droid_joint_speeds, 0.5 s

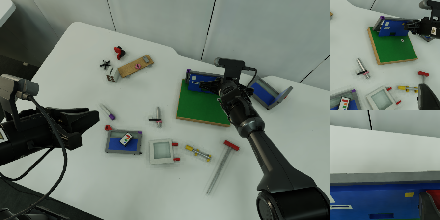R joints 25 140 -111 -33 27 42, 582 -73 102, 68 9 -73, 14 -99 1, 16. L joints -14 51 -49 -21 39 -8, 263 187 361, 71 -43 -56, -16 -87 46, 24. Camera 164 -1 733, 38 13 -92, 31 -95 0

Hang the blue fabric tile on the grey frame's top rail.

[0.01, -0.02, 0.10, -0.35, -0.09, 0.35, 1.00, 0.00, 0.00, 0.00, 0.00, 0.00, 0.00, 0.76]
